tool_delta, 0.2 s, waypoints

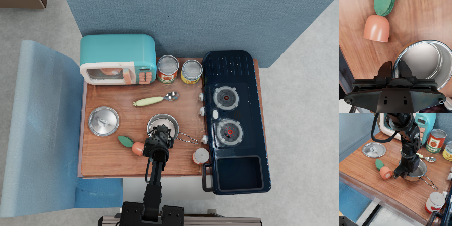R 26 867 140, 2 100 8, 20 -8 98, 8. Camera 911, 6 96 26, 100 -6 0

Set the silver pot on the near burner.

R498517460495499508492
